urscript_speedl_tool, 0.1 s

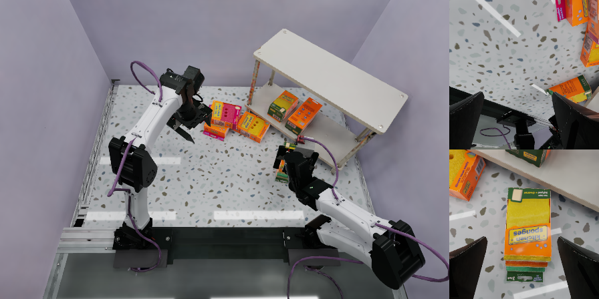R 285 846 423, 19 43 88, 98 0 -21, 85. L -66 756 480, 10 99 10, 65 -14 75, 86. Camera 962, 3 88 48, 100 -3 0

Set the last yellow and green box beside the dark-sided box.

speedl(in_tool([-0.028, 0.008, 0.011, -0.02, 0.02, -0.01]), a=5) # right
rq_move(0) # right
speedl(in_tool([0.000, 0.000, 0.000, 0.00, 0.00, 0.00]), a=5) # left
rq_move(1) # left
